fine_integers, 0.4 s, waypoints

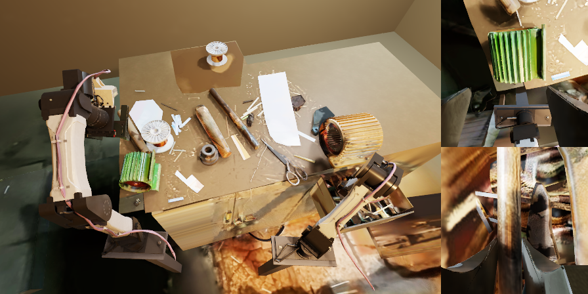R 322 -649 51, 39 -73 -56, -89 -14 -43, 26. L 275 358 455, 45 0 -89, 1 -100 1, 87. Camera -149 -11 1064, 54 2 -84, 4 -100 0
32224,-64864,5149,17662,-18718,13215,2583,27456,35836,45503,30501,171,7309,8700

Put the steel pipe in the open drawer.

34849,-64833,4146,18008,-18752,14205,0,27463,35837,45529,30493,184,7332,8700
